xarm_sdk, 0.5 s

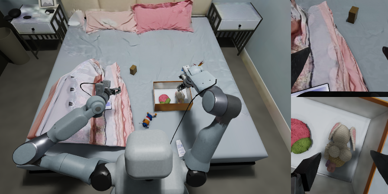R 585 -292 150, 28 2 -96, 31 -95 7, 76. L 543 215 288, 81 -12 -57, -13 -99 2, 101. Camera -92 5 1153, 53 -1 -85, -4 -100 -2
right.set_servo_cartesian([585.0, -291.9, 150.1, 175.6, -15.6, 19.3])
right.set_gripper_position(635)
left.set_servo_cartesian([543.3, 214.7, 287.9, 178.3, -55.0, -6.1])
left.set_gripper_position(850)

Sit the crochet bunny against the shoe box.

right.set_servo_cartesian([587.8, -287.4, 122.4, 176.0, -14.3, 20.7])
right.set_gripper_position(641)
